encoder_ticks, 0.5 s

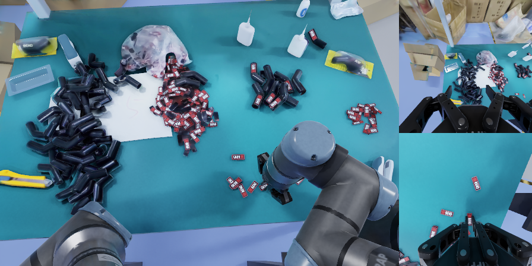R joints -37 -70 -155 -45 90 121, 244 -196 15, 0 -1 -100, -93 -37 1, 13. L joints -44 -54 -110 -86 69 41, 379 362 412, 47 -2 -88, 2 -100 3, 88. Camera 78 -6 752, 39 -1 -92, -1 -100 1
1631,1251,282,1538,3072,3430,13,1547,1431,797,1069,2836,2509,88

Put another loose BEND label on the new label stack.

1591,1112,441,1518,3072,3580,13,1547,1431,797,1069,2836,2509,88
